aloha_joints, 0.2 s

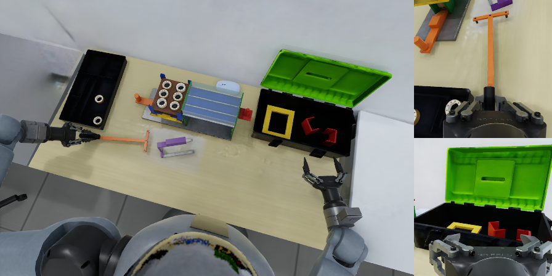R joints -93 76 59 117 18 -12 -35, 419 -331 117, 93 27 -26, 28 -96 0, 103. L joints 117 -20 -70 -80 -17 -30 64, 300 532 32, 33 -49 -81, -94 -18 -28, 21. Camera 124 8 948, 30 8 -95, 25 -97 0
[2.047, -0.355, -1.229, -1.388, -0.302, -0.523, 1.111, 0.21, -1.627, 1.329, 1.027, 2.038, 0.320, -0.207, -0.606, 1.00]

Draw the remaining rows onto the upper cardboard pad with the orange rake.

[2.040, -0.347, -1.203, -1.379, -0.298, -0.529, 1.091, 0.00, -1.627, 1.329, 1.027, 2.038, 0.320, -0.207, -0.606, 1.00]
